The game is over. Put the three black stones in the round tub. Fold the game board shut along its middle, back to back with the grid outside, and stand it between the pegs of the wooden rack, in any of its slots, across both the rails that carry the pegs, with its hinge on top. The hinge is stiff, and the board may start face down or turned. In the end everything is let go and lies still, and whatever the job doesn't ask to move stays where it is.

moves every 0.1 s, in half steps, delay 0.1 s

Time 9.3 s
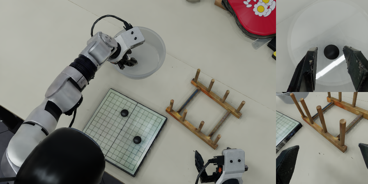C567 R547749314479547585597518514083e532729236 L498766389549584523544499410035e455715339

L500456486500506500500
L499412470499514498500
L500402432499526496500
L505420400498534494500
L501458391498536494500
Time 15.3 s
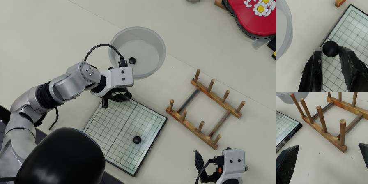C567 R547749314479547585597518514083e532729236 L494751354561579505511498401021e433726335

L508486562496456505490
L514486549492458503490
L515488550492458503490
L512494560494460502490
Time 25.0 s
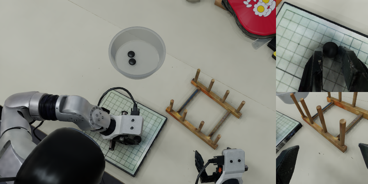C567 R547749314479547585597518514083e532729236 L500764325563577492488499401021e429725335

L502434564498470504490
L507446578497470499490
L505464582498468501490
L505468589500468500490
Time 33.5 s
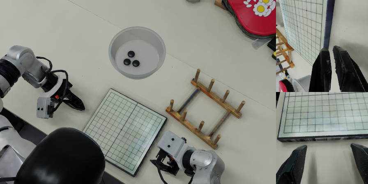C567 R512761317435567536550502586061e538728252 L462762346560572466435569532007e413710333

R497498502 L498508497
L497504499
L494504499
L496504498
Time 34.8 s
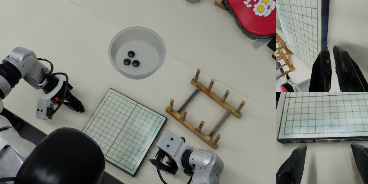C567 R511762317434566536549502587061e538728253 L462764346559573465436569535007e413711333

R497538502 L513530494
R491528504 L516522492
R484518508 L518514490
R477502508502498503500 L529496483497502495500
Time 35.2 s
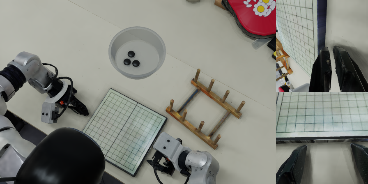C567 R510767318435566537549500587061e536730253 L464768345559573465436569535007e414713333

R474492508504496507500 L538486477492504488500
R467484508507494510500 L545476474490504482500
R460478508509492513500 L554468469487504477500
R461478507508490512500 L554466469487504477500
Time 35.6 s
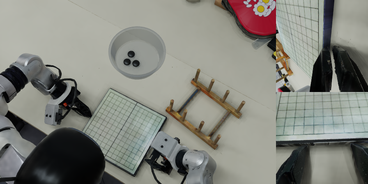C567 R509768319435567537550500587061e535731254 L466768344559573465435568534006e414714333

R461478507508490512500 L549456469488506475500e506494506
R461478507511490512500 L547446470486508473500
R461478507511490512500 L551442468485508471500
R462478509511490512500 L546446471486508473500
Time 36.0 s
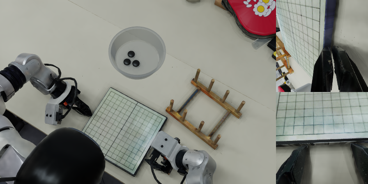C567 R509768319436567537550501586061e535731254 L467766344560573466435569533005e414712333

R461478507511490512500 L545446470488508475500
R461478507511490512500 L543448471488510475500
R461478507511490512500 L543448471488510475500
R461478507511490512500 L541448472489510476500
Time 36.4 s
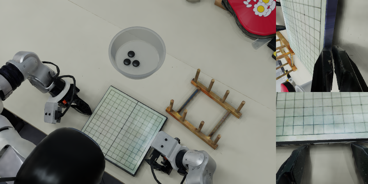C567 R509768319436567537551501586061e535731254 L467763344561571466436570532005e413711333

R462478509511490512500 L541450472489510476500
R462478509511490512500 L539458471490510478500
R462478509511490512500 L538466474490508478500
R462478509511490512500 L538468474488508479500
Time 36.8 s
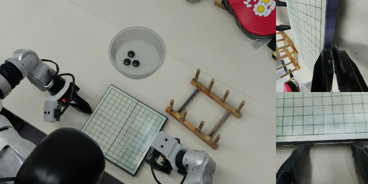C567 R509768319436567537551501586061e535731254 L467760343562570465437571532005e413709333

R462478509511490512500 L538470474489508481500
R462478509511490512500 L538470474489508481500
R462478509511490512500 L538470474491508480500
R462478509511490512500 L538470474491508480500
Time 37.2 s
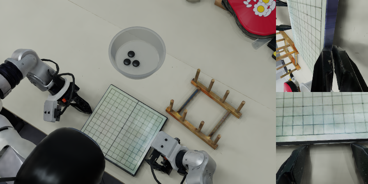C567 R509768319436567537551501586061e535731254 L467760343562570465437571531005e413709333

R462478509511490512500 L538470474490508478500
R462478509511490512500 L538472474488508479500
R462478509511488512500 L538472474489508481500
R463480506510490510500 L535462474487508477500
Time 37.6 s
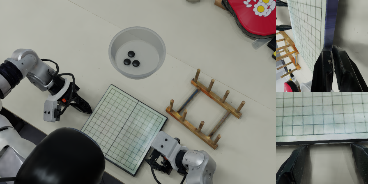C567 R509768319436567537551501586061e535731254 L468759343562570465438572531005e413709333

R465482505510490510500 L535454474486510473500
R463482506510490510500 L533448473484510470510
R464482507510490510500 L528450476484510470510
R466482506510490510500 L526454478484508470515
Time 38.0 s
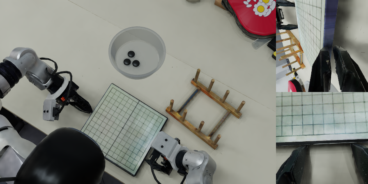C567 R509768318436567537551501586061e535731254 L468756343566565462442576529010e413709333

R466482506510490510500 L523462480484508472511
R466482506510490510500 L521466478484506472506
R466482506510490510500 L520470479482506474500e505498504
R468482507510490510500 L523470477483506471500e505500504
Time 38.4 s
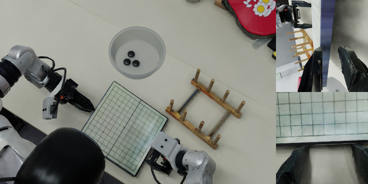C567 R509768318436567537551501586061e535731254 L470751342574553458453585524022e413709333

R470482506508490509500 L519478478483506475500
R473482506508492509500 L519482478483506475500
R473482506508492509500 L520484477483506475500
R483488504506494506500 L519482485485504474500
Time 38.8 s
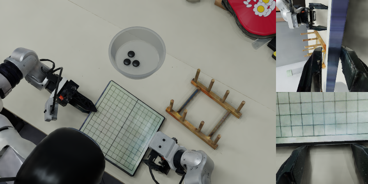C567 R507767319433565536549501587061e535731254 L472747339579538452466592517023e413710333

R492492503 L518482490486502473500
R492492503 L518482490486502473500
R495492503504498502500 L517484489488500475500
R495492503 L517484489487500477500
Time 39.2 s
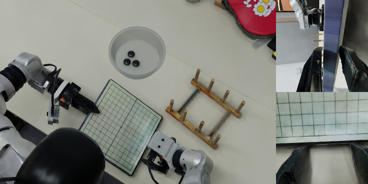C567 R506767319433565536548501588061e535731254 L475746337583523450479597509023e414713333

R493492504 L518484488487502477500
R491492504 L515484490490504482500
R489492505505498504500 L510488490494504487500
R489490505505498504500 L509488492496504491500
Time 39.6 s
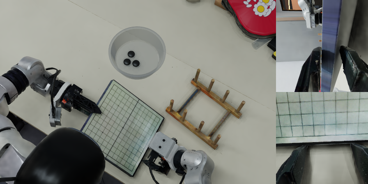C567 R507768318433566535548501588061e535731254 L476745336585514450486599505025e415715333

R489490505505498504500 L509488492496502491500
R491492504505498504500 L509488492494502492500
R489492505505498504500 L510488490494504492500
R489492505505498504500 L510486490496504493500
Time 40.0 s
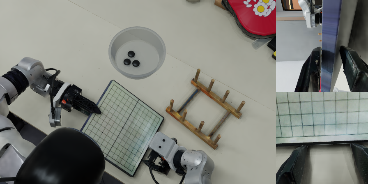C567 R507768318433566535548501588061e535731254 L476745336585513450487599504025e415715333

R491492504 L510486490496504493500
R492494503 L508488494503498501505
R495494503504498502500 L508490497510492510505
R497496502 L511492495514494517507
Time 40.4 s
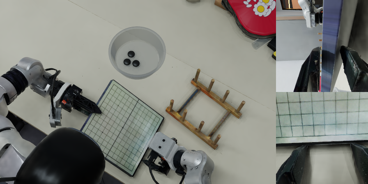C567 R507767318433565536548501588061e535731254 L476745336586517451484599505028e414715332

R498498501500500500500 L519488492514498517505
L524490489512502518500
L527494486512502518500
L526496485511504519500
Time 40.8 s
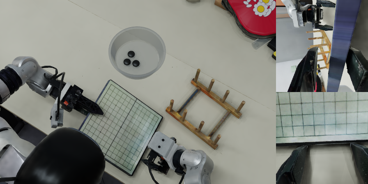C567 R506767319433565536548501588061e535731254 L477747336583535456468594514034e411711331

L522500485512504521500
R500500500 L517500489507502514466
L510504490503502508466
R510486493500506510490 L509498492500502500480
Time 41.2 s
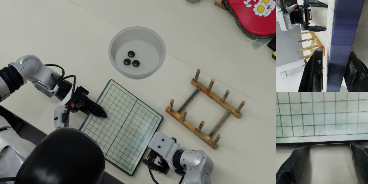C567 R506767319433565536548501588061e535731254 L478748336577549459455587521018e412708332

R519472489497512521490 L509494492499504498486
R516474492498512518494 L509492492501504497486
R517474493498512518488 L507492493498504497486
R523482487496512515489 L507492493
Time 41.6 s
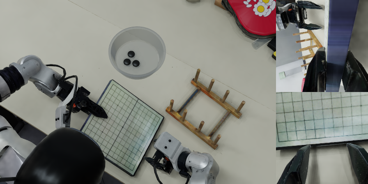C567 R508763318429558539551505586048e535731252 L479749336576551459454586522015e412708332

R525480488495514518495 L506492494
R520490491495510511500 L504492495
R518492490495510511489 L503492498
R518494490494510509489 L504494499
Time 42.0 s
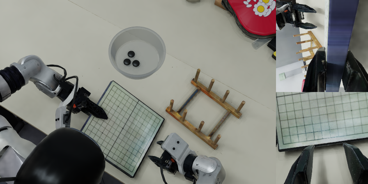C567 R510759317426552543555509583038e535730250 L479749335575550458455586522015e412708332

R519494489494510509494 L506494501
R518492490494510509500 L504496502
R518492490495510511500 L502496503
R518494490494508509500
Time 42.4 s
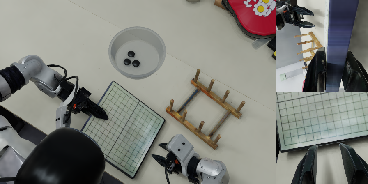C567 R512757316425549545558513581030e535730248 L480748334576550457455587521015e412708332

R513498491494506506500
R512504492494504502500
R510506493496504501500
R508506494
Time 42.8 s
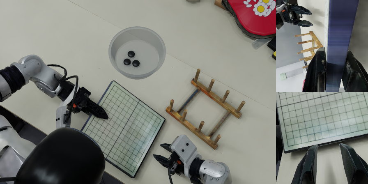C567 R513756315424546546558515580030e535730247 L480748335576549457456587521015e412708333

R508506494
R508506494
R507506496
R505504497
R503502498
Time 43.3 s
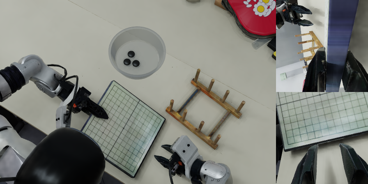C567 R513756315425547547559516579030e535730247 L480748335576549457456587521015e412708333

hold
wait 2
R512482489497506514500 L508486490504502492490
R523462477494512531500 L517470479510504486490
R531448471494518541500 L522458468513506479490
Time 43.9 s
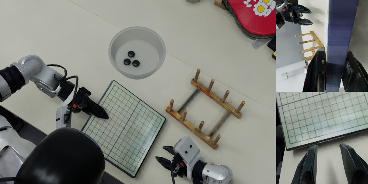C567 R515755313424544547560521577030e536729246 L480747334577549458457587523015e412708332

R531442471495518542500 L522454465511506478490
R531440471495518542495 L524454467511506478490
R533440470495518542495 L525454469511506478490
R533440470496520544500 L525454469511506478490
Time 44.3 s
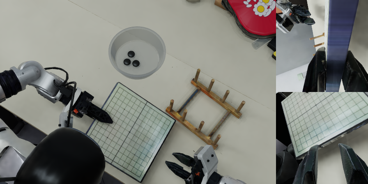C567 R520746308421527554561540569027e536727240 L484740329581542458469590532015e409706330

R534442472496520544500e506470469 L523454470511506478490
R534440472495518542500e507466471 L523454470511506478490
R534440472495518542500 L523456470511506478490
R528442476496518544495 L523456470511506478490
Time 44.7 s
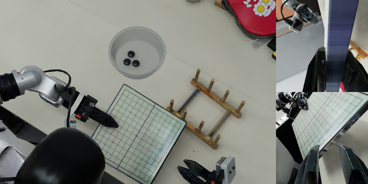C567 R526737302423510563556557560026e536722235 L488732324584535458483590540015e408704330

R525442480496520544495 L521458471511506478490
R508448494496520544500 L515474483507502486490
R496458505493520543500 L507490493503500493490
R478470515495516539500
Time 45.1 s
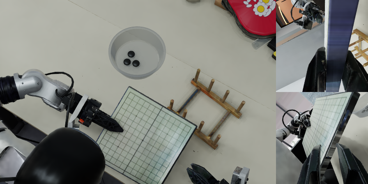C567 R530728299431492572545573551022e535721231 L492725320586527456495589546015e408704330

R474480515496514534500
R474488515496510527500
R484492508498506516500
R486494507497506514500
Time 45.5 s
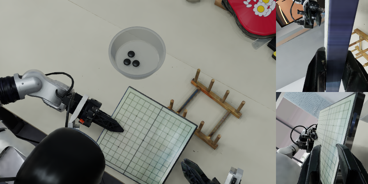C567 R526725302439482577534582546022e531724229 L492725319586527457495589545015e408704329

R486496507497506514500
R484496508498506516500
R486496507497506514500
R486496507497506514500
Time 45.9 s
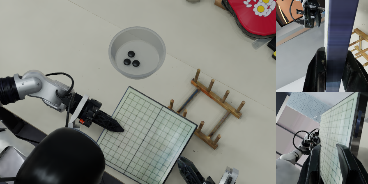C567 R523724303444478580529585544022e529726228 L492725320586527457495589545015e408704329

R486496507497504514500
R491498504500502510500
R493500500
R494502499
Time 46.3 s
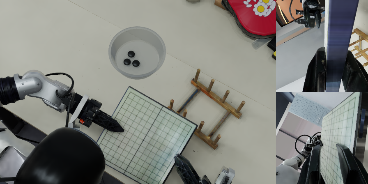C567 R522724304447475581525587542022e527727227 L492725320586527457495589545015e408704329

R496502501
R497502499
R497502499
hold
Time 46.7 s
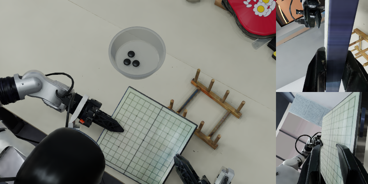C567 R522724304447475581524587542022e527727227 L492725320586527457495589545015e408704329

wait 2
R494514509499500503500
R491526518500500507500
R491540526501500512512
R494546526500500514512
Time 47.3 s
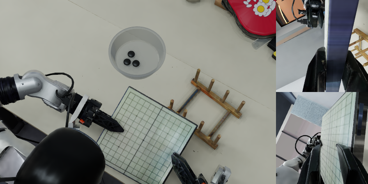C567 R520726306448472581520588543024e526729229 L492726320586528457494589546015e408704329

R491546526500500517525 L501496497
R488544525500500517520 L501494497
R482542527498500518527 L501494497
R479542529498498518519 L501496497
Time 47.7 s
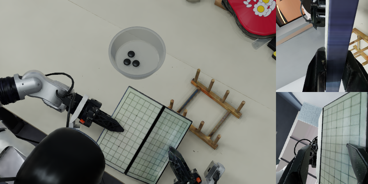C567 R519732310452464580510589545054e523735234 L492726320586528458493588546015e408704329

R467526527497498517523 L501496497
R459510525498498516516
R451484521499498513508
R447464514502496513500
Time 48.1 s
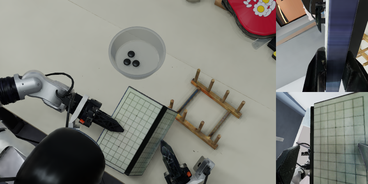C567 R514735315457460581501590544081e519739237 L492725320586527457495589545015e408704329

R442458515503494508500
R442462518505494504500e462518511
R448470516506494501500e464518515
R453476510504494499500 L498504501
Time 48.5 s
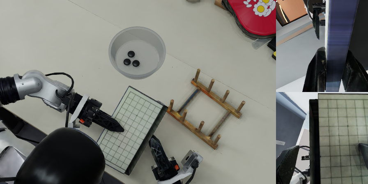C567 R507731319460459582497590544082e514741238 L492725320586526457496589545015e408704329

R458482509503492498500 L498506501
R461484510504492499500 L498506501
R465486509506494501500 L498504501
R466486506506494501500
